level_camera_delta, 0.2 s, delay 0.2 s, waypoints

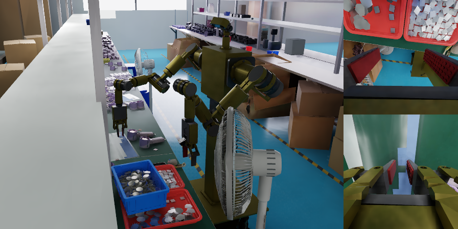R -343 864 1985, -1 100 0, 93 1 38, 24. L 82 723 1344, 1 100 -2, -36 2 93, 83. Camera 891, 0 34 94, 100 0 0

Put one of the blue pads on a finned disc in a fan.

R500504500501501500502 L499498498
